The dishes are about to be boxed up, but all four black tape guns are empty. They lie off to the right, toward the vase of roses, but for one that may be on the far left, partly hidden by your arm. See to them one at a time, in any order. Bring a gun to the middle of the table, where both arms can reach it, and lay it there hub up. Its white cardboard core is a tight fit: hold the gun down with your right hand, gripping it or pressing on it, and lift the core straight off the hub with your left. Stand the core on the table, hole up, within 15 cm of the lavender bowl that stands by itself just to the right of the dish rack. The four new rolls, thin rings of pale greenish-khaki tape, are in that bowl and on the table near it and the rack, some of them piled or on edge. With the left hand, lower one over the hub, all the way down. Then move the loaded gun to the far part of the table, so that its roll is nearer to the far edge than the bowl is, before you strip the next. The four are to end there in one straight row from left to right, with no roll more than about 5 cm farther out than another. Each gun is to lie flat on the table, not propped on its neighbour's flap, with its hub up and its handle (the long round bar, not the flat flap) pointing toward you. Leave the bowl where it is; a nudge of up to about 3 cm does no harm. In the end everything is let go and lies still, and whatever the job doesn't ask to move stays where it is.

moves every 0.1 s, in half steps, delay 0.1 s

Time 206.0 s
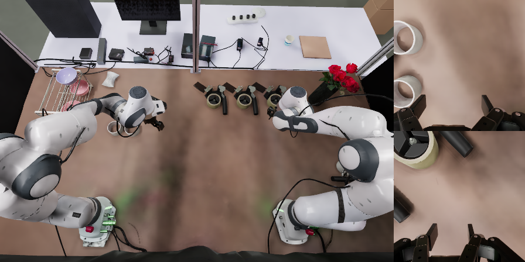C568 R629774377509600503567496426053e636634285 L442758363500600499588500453088e384630279

R692464395504574505500
R692464398507574504500
R690464398507574504500
R689466400507576504500
R686466401505576503500
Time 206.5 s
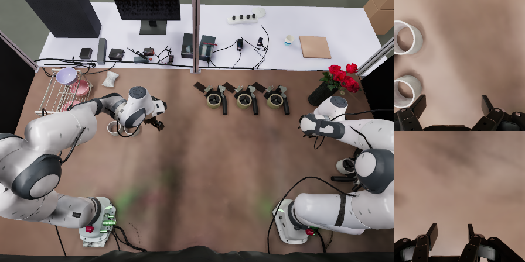C568 R672770356507600498524497403053e642629271 L442758363500600499588500453088e384630279

R685466403504576505500
R682468403504576505500
R683466406504574505500
R687466411504574505500
R686466417503574506500
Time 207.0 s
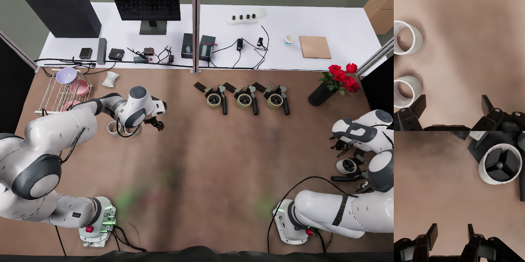C568 R706767338504600498484498401053e648628265 L442758363500600499588500453088e384630279

R691470422503574506500
R675480434502566505500
R662488445501560503500
R624498465499548502500
R593502480499538502500
